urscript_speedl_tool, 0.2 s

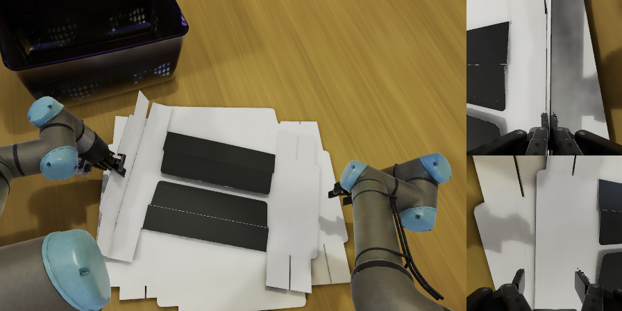R 487 993 386, -42 91 6, -90 -42 11, 62. L -167 1045 449, 47 88 -7, -87 47 12, 3. Camera 1114, 15 88 45, 99 -16 0

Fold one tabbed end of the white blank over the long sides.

speedl(in_tool([0.000, 0.000, 0.000, 0.00, 0.00, 0.00]), a=5) # right
rq_move(74) # right
speedl(in_tool([0.001, -0.052, -0.043, -0.06, -0.02, 0.01]), a=5) # left
rq_move(255) # left
